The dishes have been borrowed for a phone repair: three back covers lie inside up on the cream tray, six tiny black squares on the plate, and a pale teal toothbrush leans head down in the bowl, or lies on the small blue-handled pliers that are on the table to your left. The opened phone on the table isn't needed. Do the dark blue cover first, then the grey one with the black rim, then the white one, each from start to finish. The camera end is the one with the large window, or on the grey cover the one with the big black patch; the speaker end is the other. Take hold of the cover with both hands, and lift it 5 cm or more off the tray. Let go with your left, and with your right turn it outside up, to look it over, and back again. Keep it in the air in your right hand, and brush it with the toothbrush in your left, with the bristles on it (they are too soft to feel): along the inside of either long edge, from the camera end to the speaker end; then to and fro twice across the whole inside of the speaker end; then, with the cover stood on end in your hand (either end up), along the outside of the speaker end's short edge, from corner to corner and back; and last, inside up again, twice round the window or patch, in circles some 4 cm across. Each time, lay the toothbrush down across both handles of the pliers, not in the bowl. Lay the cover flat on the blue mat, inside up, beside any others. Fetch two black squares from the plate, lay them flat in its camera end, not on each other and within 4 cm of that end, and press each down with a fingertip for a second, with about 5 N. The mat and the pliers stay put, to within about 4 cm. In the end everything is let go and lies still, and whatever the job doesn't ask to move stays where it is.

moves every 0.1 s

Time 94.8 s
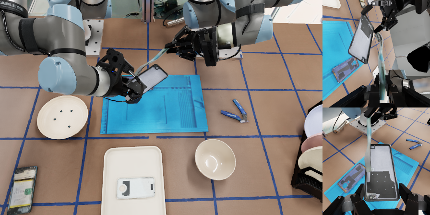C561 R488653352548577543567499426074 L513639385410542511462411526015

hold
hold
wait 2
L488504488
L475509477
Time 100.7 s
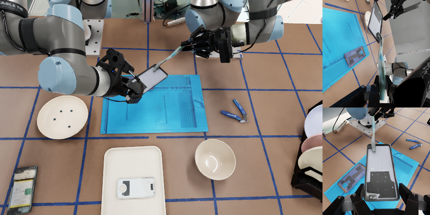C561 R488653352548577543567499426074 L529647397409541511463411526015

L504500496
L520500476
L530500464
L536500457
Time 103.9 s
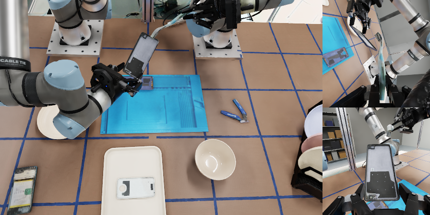C561 R486649372549520585586503449074 L526617407407536508468411531015

R503432487546509455490 L474399454495500504490
R504429467546516456490 L475403430496500504490
R504434449543522462490 L478419411496500504490
R504442436540525467490 L480434399496500504490
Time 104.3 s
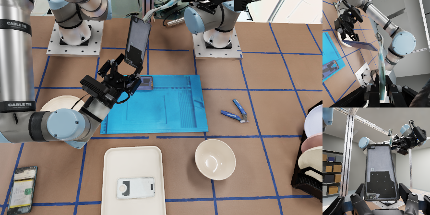C561 R487632367555468577580495441073 L521594392406533507471411535015

R504457439531523476490 L485458410496499504490
R503470446524519483490 L488476424495499504490
R502482462515513490490 L492489449496499503490
R501491476509508495490 L495495469497500502490
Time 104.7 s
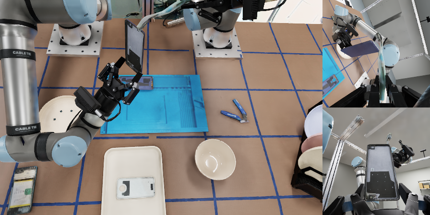C561 R489623355559444558569498428073 L518586373405531505473411538015

R500496487505504497490 L498498483
R500498493503502499490 L499499492
R500500497 L500499496
hold
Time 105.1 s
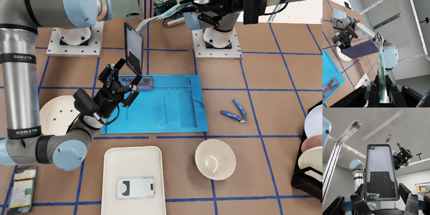C561 R489622352560441555567499426073 L518586370405530505474411538015

hold
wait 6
L501508500
L502516498
L500521500
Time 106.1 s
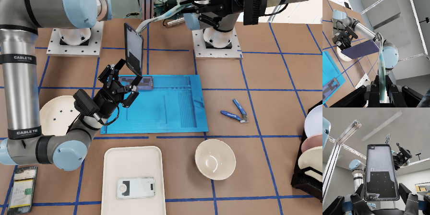C561 R489623352560441554567500426073 L518587370405530505474412539015

L498522502
L486514515
L476505528500501500490
L466501538
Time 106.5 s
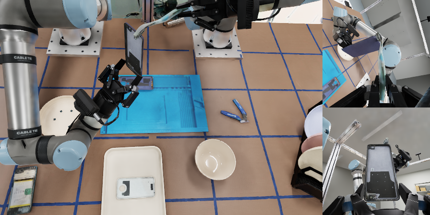C561 R489623352560441554567500426073 L515591373405530505474412539015

L461500545
L466501540
L472501534
L488501515
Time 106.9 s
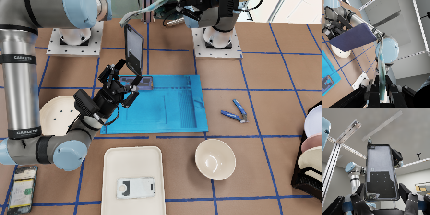C561 R489623352560441554567500426073 L507591382405530505474412539015

L501501498
L517500479
L530500464
L536500457
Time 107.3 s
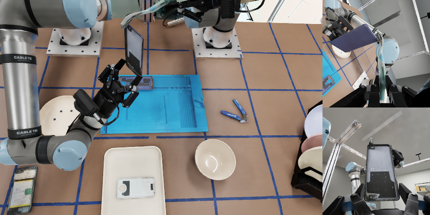C561 R489623352560441554567500426073 L510591379405530506474412539015

L539500454
L531500463
L523498473
L512490487
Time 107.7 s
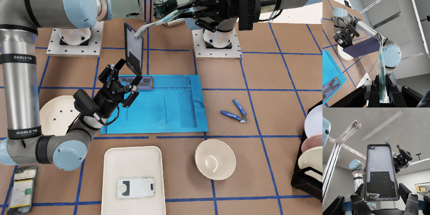C561 R489623352560441554567500426073 L518591370405530506474412539015

L503483498
L500485502
L499490502
R500502507497498501490 L500491510501500499490
